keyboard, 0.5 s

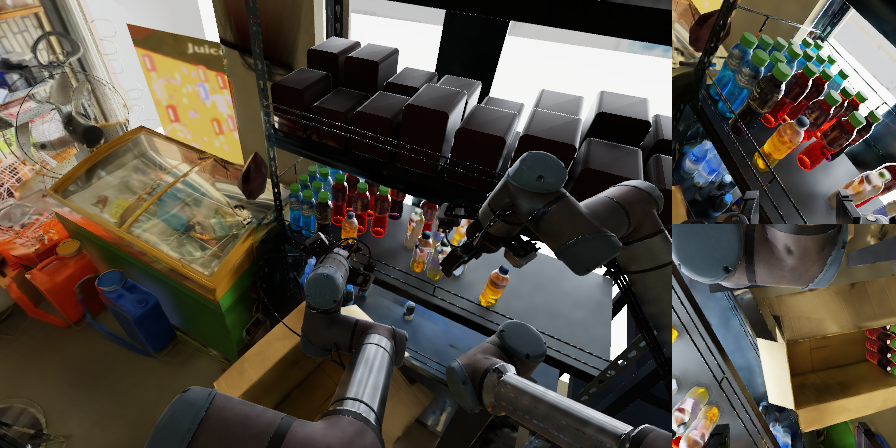R 274 620 545, -14 96 23, -84 1 -55, 88. L 15 746 703, 13 54 83, 82 -53 22, 57. Camera 1055, 0 67 74, 100 0 0

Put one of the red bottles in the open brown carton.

R> r1 L> d48 f13 w54 i13 e16 j25
